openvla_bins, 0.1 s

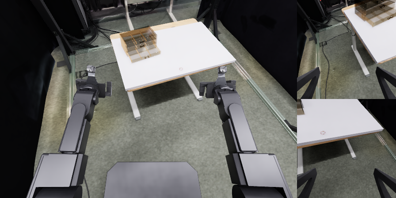R 311 -73 640, 12 -44 89, 99 -4 -15, 99. L -243 -78 636, -8 -46 88, 99 8 13, 99. Base. Camera 689, 0 -50 -86

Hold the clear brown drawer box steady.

128 128 128 128 128 128 253 128 128 128 128 128 128 253 132 128 129
